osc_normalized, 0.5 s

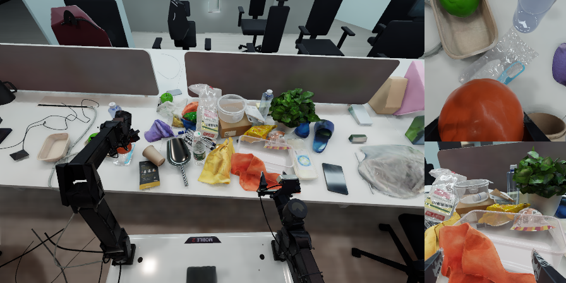R 244 -282 165, 100 7 -2, 6 -99 -10, 88. L 422 377 138, 36 38 -85, 71 -70 -1, 71. Camera -128 -14 840, 63 -3 -78, -3 -100 2

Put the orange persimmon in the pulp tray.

[0.000, 0.000, 0.000, 0.000, 0.000, 0.000, -1.00, 0.085, 0.153, -0.016, 0.025, -0.029, 0.063, -0.39]
